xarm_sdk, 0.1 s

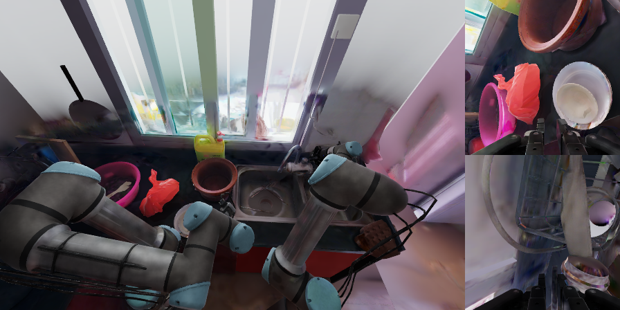R 731 -472 263, 52 27 -81, -78 -22 -58, 16. L 240 152 392, 49 57 -67, -33 -59 -74, 18. Camera -99 0 1113, 70 3 -72, 5 -100 1
right.set_servo_cartesian([730.7, -471.6, 262.7, -144.1, 5.5, -70.0])
right.set_gripper_position(157)
left.set_servo_cartesian([239.8, 152.1, 392.0, -132.0, -5.7, -35.6])
left.set_gripper_position(176)

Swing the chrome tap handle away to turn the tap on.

right.set_servo_cartesian([744.2, -464.8, 260.8, -144.4, -2.3, -59.0])
right.set_gripper_position(116)
left.set_servo_cartesian([239.8, 152.2, 391.8, -131.8, -5.7, -35.5])
left.set_gripper_position(180)
